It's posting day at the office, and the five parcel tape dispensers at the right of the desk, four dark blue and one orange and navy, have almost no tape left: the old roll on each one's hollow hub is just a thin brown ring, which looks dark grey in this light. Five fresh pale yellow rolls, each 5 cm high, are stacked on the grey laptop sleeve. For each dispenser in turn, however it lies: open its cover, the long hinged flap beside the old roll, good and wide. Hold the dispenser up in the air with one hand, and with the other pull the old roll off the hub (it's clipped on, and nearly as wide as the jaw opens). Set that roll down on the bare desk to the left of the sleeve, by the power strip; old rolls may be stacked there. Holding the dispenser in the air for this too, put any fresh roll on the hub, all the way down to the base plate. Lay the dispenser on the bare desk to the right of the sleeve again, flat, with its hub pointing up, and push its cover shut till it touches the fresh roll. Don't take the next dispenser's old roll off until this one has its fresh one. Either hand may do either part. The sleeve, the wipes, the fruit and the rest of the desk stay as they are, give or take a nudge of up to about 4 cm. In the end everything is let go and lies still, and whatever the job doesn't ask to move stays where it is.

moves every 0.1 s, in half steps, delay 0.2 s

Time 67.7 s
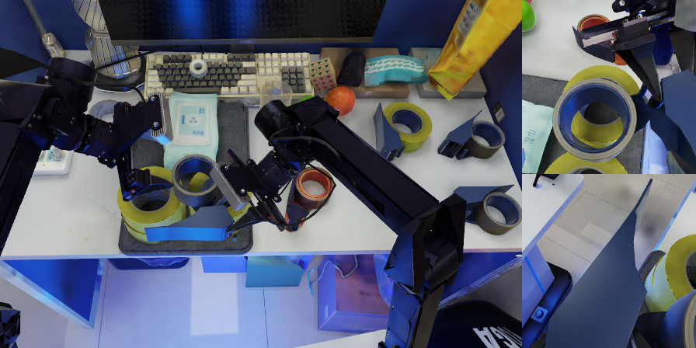C559 R492668323433558454441496581041 L471649341570570515522500402087

R493480493494498509490
R493480493494498509490
R493478493496500509490
R493476493496500509490
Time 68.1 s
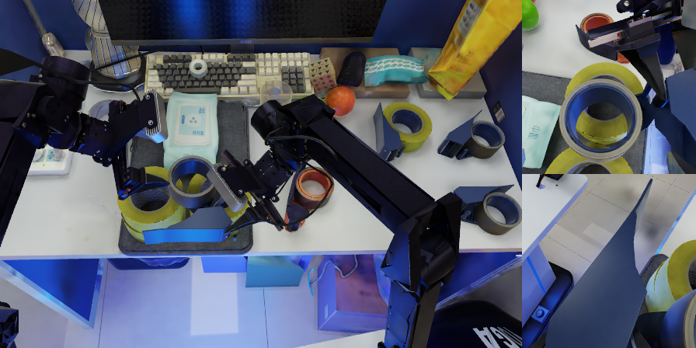C559 R492668322433558453440496580041 L470649341570570516522500402087

R495480493496500509490
R497484495496500507490
R499490496
R500496498
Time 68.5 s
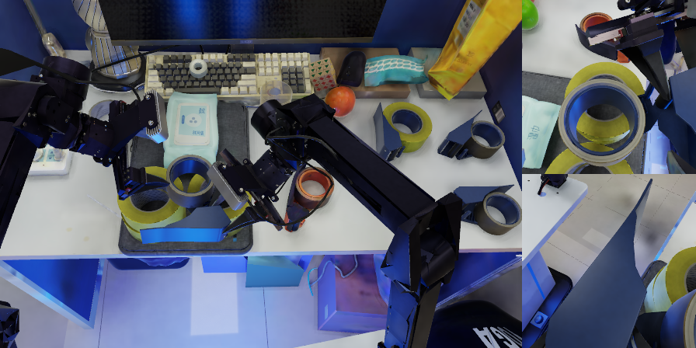C559 R491666322431554452440495580041 L470649341570570516522500402087

hold
hold
hold
L510522500
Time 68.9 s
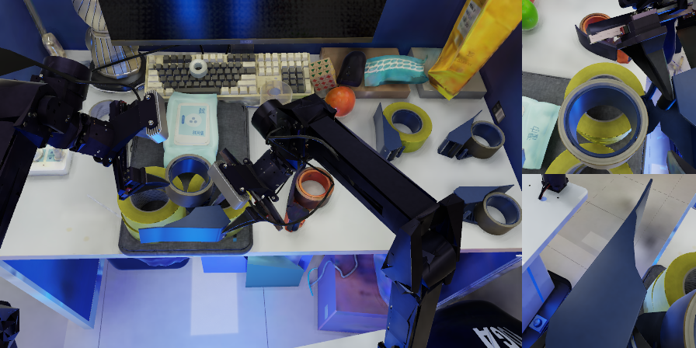C559 R491665321431554452440494580041 L470649341570570516522500402087

L520546502500502498500
L527558508
L529556510509502498500
L526546511509502498500
L522540511506500499500
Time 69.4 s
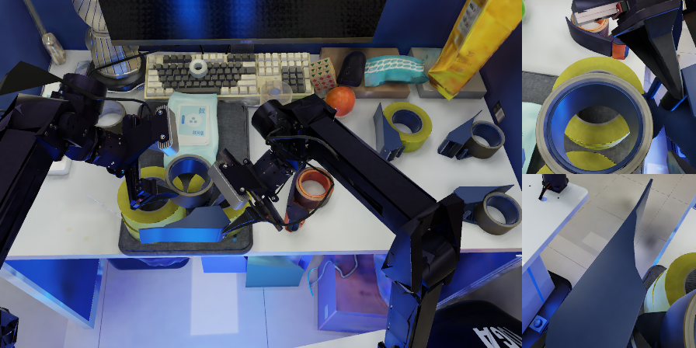C559 R491665321431554452440494580041 L475661341571569513519498402087

L521532508
L519528506
L519524506
L519524506
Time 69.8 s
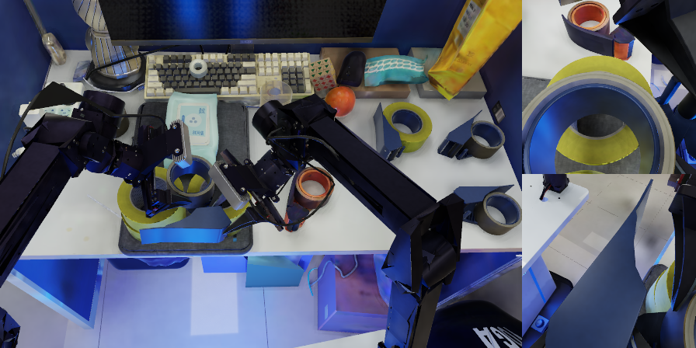C559 R491666321431554451440495580041 L479668342572568514519501402087

L514516503
L506510501
L500506500500498502460
L500506500500498502460
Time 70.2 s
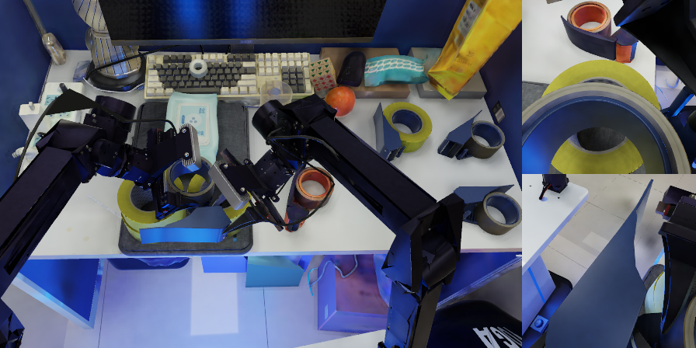C559 R491666321431554451440495580041 L481670343572568515519502402087

L500506500500498502460
L500504498500498502460
L498504498500498502460
L498502498
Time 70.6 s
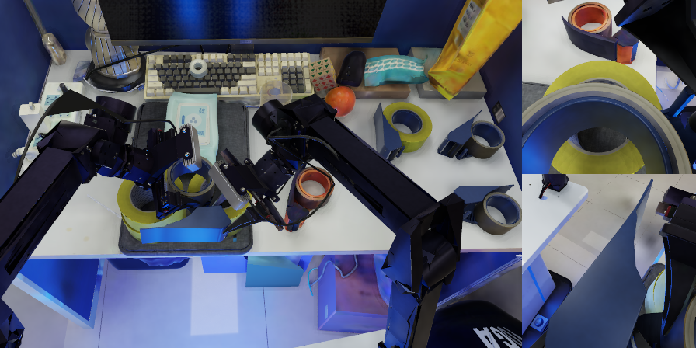C559 R491666321431554452440495580041 L481670343572568515519502402086

L500498498
L500492498
L500488498
L500482498500502502490
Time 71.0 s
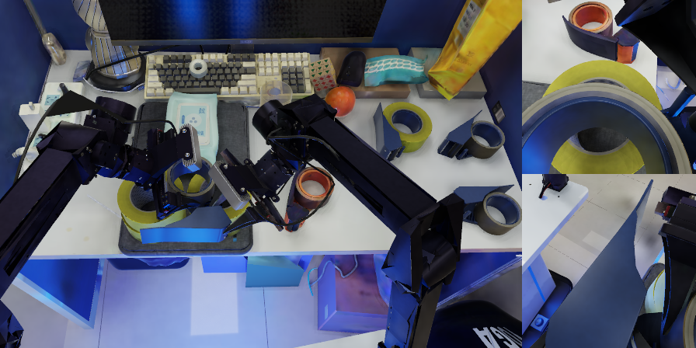C559 R491666321431554452440495580041 L481670343571568516520502402086

L504476499
R502504500 L507470497502502498490
R504508499 L511466498
R504510499499500494490 L513458498505504495490
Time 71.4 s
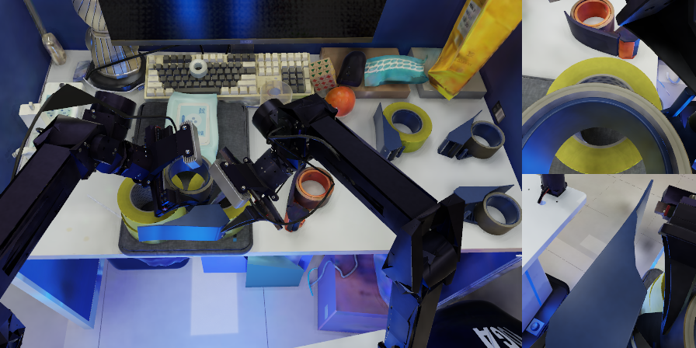C559 R491664321429552452440493580041 L480668343568571516520502402086

R506512501502500492490 L515450497506504493490
R506516499500500490490 L517444497506504491490
R508520500500500488490 L521436496506506489490
R508522500498500487490 L525426497507508487490
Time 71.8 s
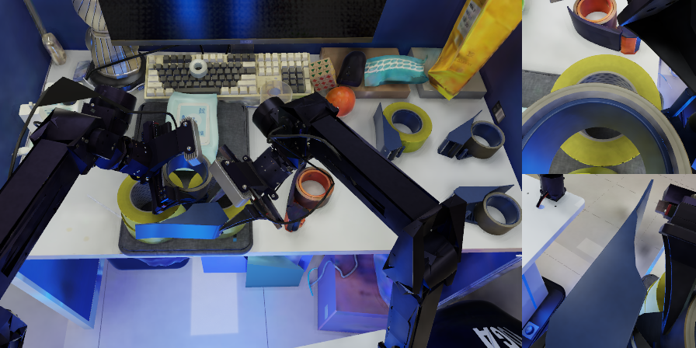C559 R490662321428550452440489579041 L479665343564575517521504402086

R510524500499502485490 L529418496509508486490
R513528498497502485490 L534410495510510482490
R509512498495502493490 L521422496509506486490
R496484499496500507490 L504464499501502494490
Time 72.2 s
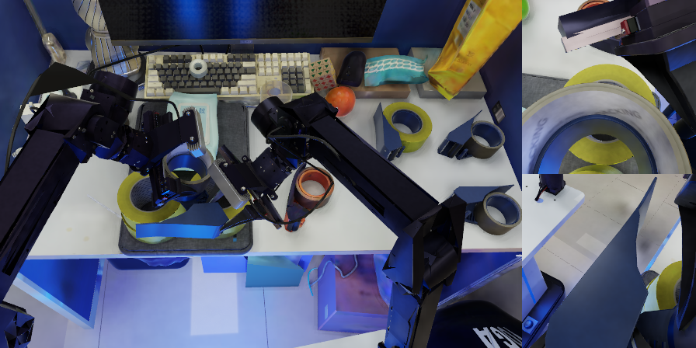C559 R492667321433557452439495579041 L483654343567572518519507402086

R492482500498500510490 L500490502
R492484498498500510490 L499496504
R496490499 L499492504
R498494500 L499490504
